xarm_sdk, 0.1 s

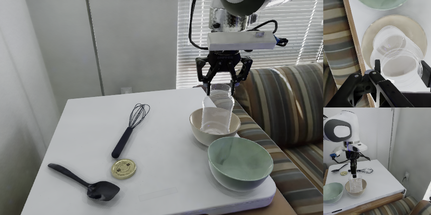R 611 -15 171, 0 -2 -100, 70 71 -2, 60. Camera 321 471 447, 63 -58 -51, -69 -73 -2
arm.set_servo_cartesian([611.1, -15.4, 170.5, -179.0, 0.6, 135.3])
arm.set_gripper_position(576)

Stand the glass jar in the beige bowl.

arm.set_servo_cartesian([615.0, -14.5, 165.4, -179.9, 0.0, 134.9])
arm.set_gripper_position(809)
